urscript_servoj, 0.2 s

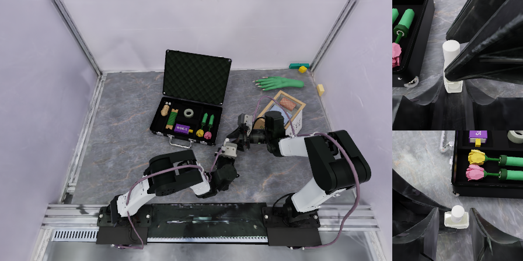R joints 12 96 32 30 -63 -30, 288 -94 74, 17 95 -25, 98 -19 -3, 37. L joints -72 133 54 67 -61 -8, 278 -87 20, 98 -19 -10, -19 -98 -2, 21. Camera -112 15 859, 49 3 -87, 1 -100 -3
servoj([0.2177, 1.6695, 0.5513, 0.5171, -1.1018, -0.5163]) # right
rq_move(151) # right
servoj([-1.2599, 2.3164, 0.9426, 1.1751, -1.0598, -0.1433]) # left
rq_move(197) # left

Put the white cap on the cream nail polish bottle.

servoj([0.2741, 1.5766, 0.6746, 0.1302, -0.9451, -0.6397]) # right
rq_move(150) # right
rq_move(255) # left
